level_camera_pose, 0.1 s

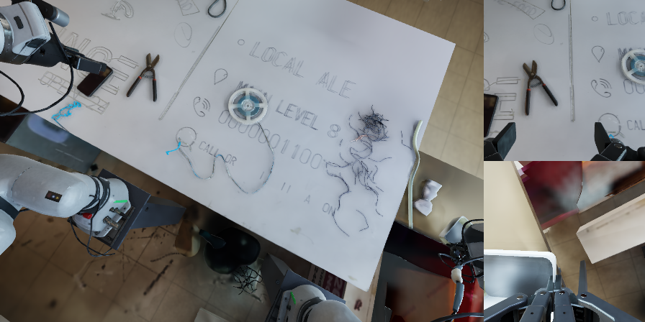R 771 896 -106, 10 99 10, -72 14 -68, 4. L -406 542 410, 22 88 42, 88 1 -48, 89. Camera 943, 0 97 23, 100 0 0
R693724223510599510428514432004 L398635352522588542588501452089

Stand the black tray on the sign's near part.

R692720223510599509428514432000
